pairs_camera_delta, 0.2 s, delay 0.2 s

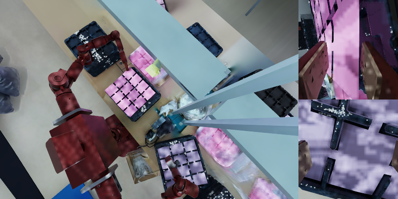R 162 467 914, 1 11 99, 52 85 -10, 67. L -190 -265 1070, 27 90 35, -15 -31 94, 26. Camera 1152, 0 -18 -98

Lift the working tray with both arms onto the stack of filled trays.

R: position x=-42 y=-84 z=+12 rotation rx=+10.2 ry=-1.1 rz=-3.7 grip=-11 | L: position x=-4 y=-34 z=+1 rotation rx=+3.7 ry=-5.9 rz=-3.6
